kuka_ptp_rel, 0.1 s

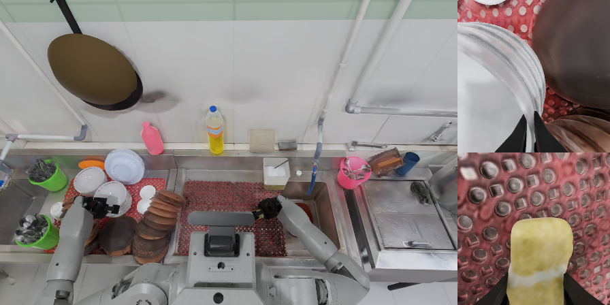R joints -7 -48 32 114 37 -8 75, 438 -190 297, 12 26 -96, 85 47 23, 45. L joints -36 61 34 -102 -24 -9 76, 393 631 401, 21 -3 -98, -98 6 -21, 7. Camera -94 -37 1651, 57 3 -82, 2 -100 -2

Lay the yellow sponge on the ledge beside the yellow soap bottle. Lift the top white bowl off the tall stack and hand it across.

R: PTP_REL {A1 -0.15, A2 -0.02, A3 0.04, A4 0.07, A5 0.18, A6 -0.02, A7 0.02}
R: GRIP(0.0)
L: PTP_REL {A1 0.07, A2 0.09, A3 -0.15, A4 -0.02, A5 -0.09, A6 0.07, A7 -0.02}
L: GRIP(0.0)
